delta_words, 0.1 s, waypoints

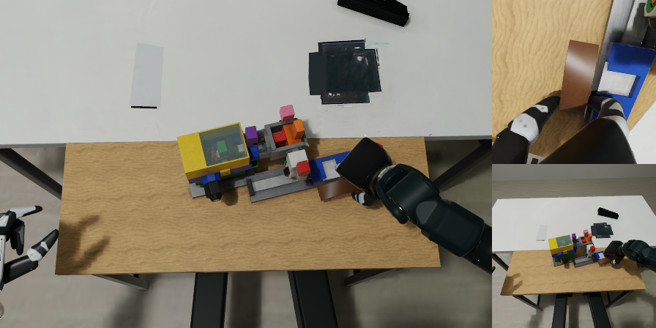R 204 977 254, 2 100 -5, -39 5 92, 27, tips 8 72 188, 24 120 186, 7 87 132, -14 98 127, -34 112 121. L -308 787 148, 84 0 55, -46 -54 70, 36, tips 10 98 185, 0 140 196, 15 94 146, 37 102 140, 57 114 131. Camera 1017, 0 96 29, 100 0 0

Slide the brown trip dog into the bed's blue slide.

R left 5 up 1 away 5 tipaway 0 close 27t500500500i500500500r500500500 L right 0 tipaway 0 open 6t500501499i500499500
